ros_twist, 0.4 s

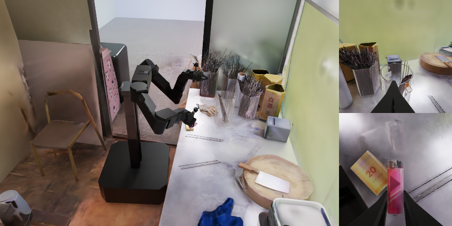R 488 -202 74, 31 39 -87, 75 -66 -3, 24. L 589 29 345, 91 -42 1, -42 -91 0, 0. Base. Camera 407 -1717 1214, -5 82 -56, 100 5 0

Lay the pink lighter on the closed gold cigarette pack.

right_twist: {linear: {x: -0.032, y: 0.049, z: -0.005}, angular: {x: -0.04, y: 0.00, z: 0.69}}
right_gripper: {position: 0.000}
left_twist: {linear: {x: 0.000, y: 0.000, z: 0.000}, angular: {x: 0.00, y: 0.00, z: 0.00}}
left_gripper: {position: 0.000}
cmd_vel: {linear: {x: 0.000, y: 0.000}, angular: {z: 0.000}}
